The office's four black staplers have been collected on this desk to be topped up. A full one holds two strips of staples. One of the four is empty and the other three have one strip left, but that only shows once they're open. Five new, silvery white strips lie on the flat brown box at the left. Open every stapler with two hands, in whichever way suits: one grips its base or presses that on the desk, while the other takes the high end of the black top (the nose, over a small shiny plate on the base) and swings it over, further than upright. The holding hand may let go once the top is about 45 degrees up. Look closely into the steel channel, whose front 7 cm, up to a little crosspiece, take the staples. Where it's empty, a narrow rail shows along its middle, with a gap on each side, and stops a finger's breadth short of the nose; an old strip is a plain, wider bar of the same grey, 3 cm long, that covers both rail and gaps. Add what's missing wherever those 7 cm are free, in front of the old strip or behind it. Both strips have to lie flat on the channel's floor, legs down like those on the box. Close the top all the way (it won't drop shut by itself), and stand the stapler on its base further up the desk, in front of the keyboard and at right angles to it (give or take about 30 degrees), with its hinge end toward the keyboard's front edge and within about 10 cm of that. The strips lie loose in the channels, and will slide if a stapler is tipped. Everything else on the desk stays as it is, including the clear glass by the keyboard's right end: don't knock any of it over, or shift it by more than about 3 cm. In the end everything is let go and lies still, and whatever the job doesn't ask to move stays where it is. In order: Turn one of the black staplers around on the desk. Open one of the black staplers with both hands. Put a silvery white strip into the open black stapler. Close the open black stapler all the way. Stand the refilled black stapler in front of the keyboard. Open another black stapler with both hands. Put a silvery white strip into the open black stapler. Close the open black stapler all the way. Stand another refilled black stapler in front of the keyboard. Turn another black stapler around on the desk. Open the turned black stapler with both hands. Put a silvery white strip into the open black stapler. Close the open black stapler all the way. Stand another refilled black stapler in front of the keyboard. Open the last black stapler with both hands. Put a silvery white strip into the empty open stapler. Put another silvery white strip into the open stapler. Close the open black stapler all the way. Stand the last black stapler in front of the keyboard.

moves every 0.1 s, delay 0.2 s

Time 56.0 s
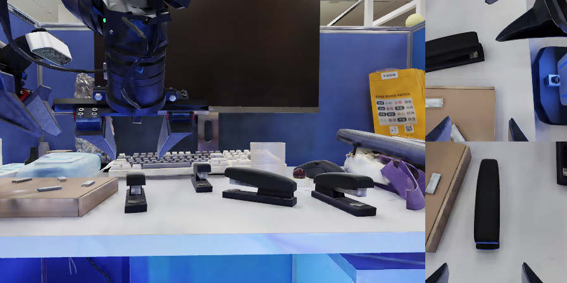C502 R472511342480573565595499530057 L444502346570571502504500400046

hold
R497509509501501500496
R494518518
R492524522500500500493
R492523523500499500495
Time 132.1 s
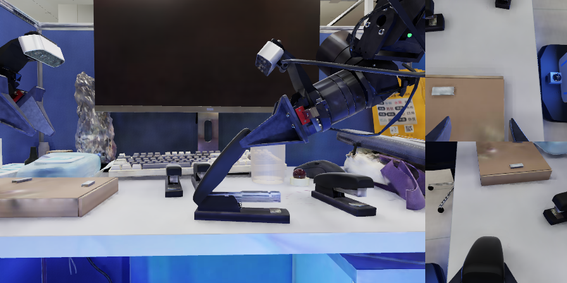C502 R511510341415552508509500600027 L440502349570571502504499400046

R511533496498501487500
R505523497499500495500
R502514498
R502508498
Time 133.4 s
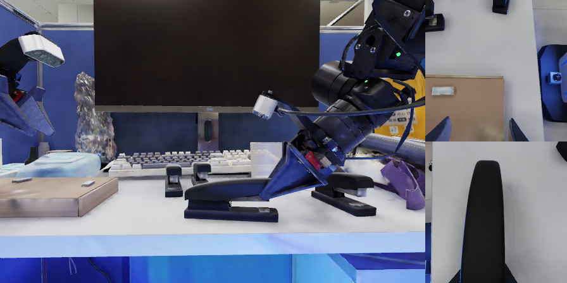C502 R516524340427568508511501599027 L440502349570571502504499400046

R501503498
R501503498
R501503498
R501502499
R501502499
R501503498
R501502499
R501502499
R501502499
R501502499
R501502499
R501502499499500499517
R501502499499500499517
R498495502501499502511
R495489506504499504500
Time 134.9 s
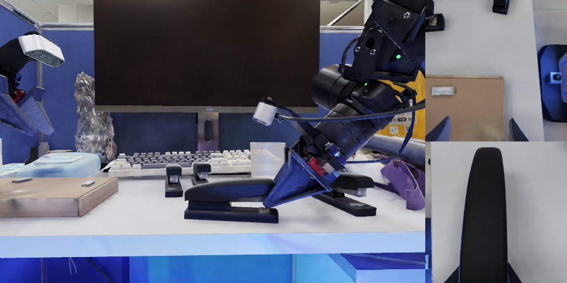C502 R518527337431572505512504599042 L440502349570571502504499400046

R495490505503499504500
R496492503502499503500
R497495502
R489504503500500497500
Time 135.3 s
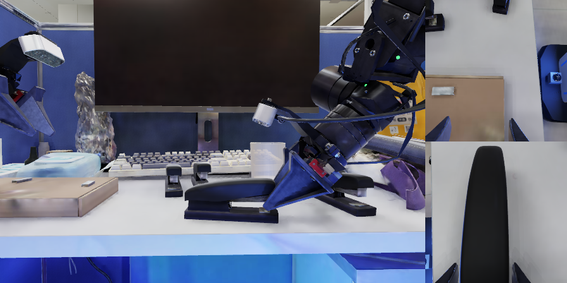C502 R517526339429570507512502599043 L440502349570571502504499400046

R480512503499500492500
R484514502499500491500
R494512502498502492500
R501507502498502495495
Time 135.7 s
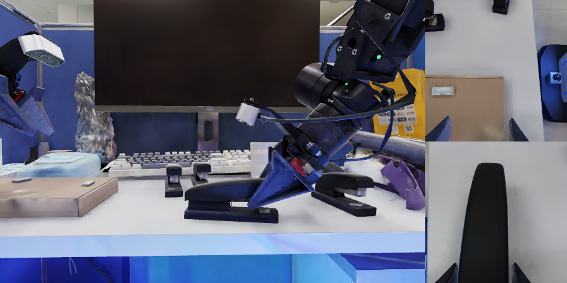C502 R510527339433574505509501600043 L440502349570571502504499400046

R502506500499502497495
R502505499
R502505499
R502504500
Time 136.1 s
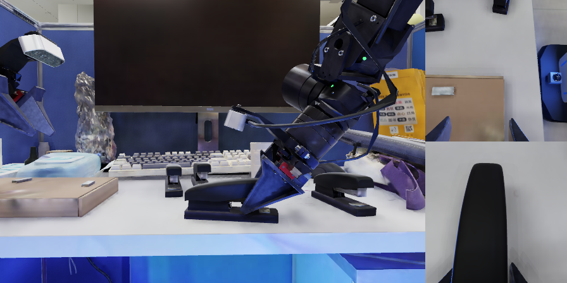C502 R510528340435576506510501599039 L440502349570571502504499400046

R502504500
R502503500499501499461
R501502500499500499461
R501502500499500499470
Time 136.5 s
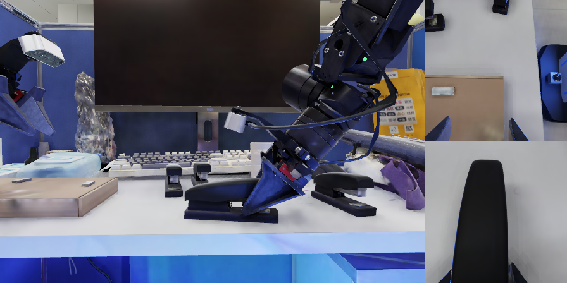C502 R511528340435576506511501599030 L440502349570571502504499400046

R501502499499500499470
R501501499500500499470
R501494499
R501487500
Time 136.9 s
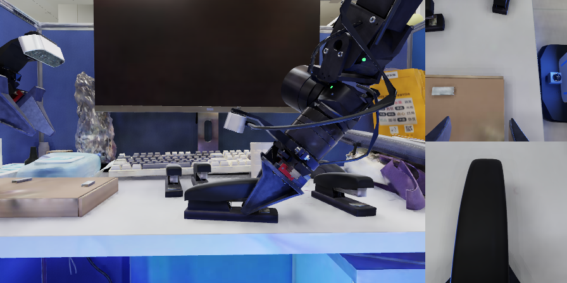C502 R511528340435576506511502599030 L440502349570571502504499400046

R501473505500503500490
R498459512501504502490
R495456524502514503490
R495462530501524503490
